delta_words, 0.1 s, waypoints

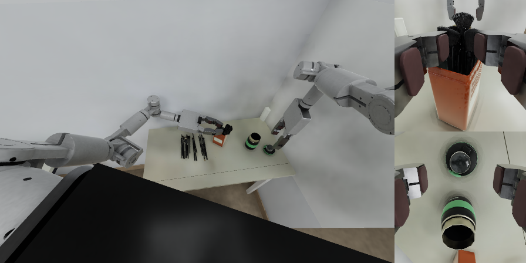R 502 702 459, -1 100 -1, -29 -1 -96, 101. L 156 670 529, 97 20 -14, -14 1 -99, 46. Base. Head 18 53. Camera 833, -1 80 60, 100 1 0

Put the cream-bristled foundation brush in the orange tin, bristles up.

R right 0 tipaway 0 L left 5 up 5 away 2 tipaway 1 close 1 E499499
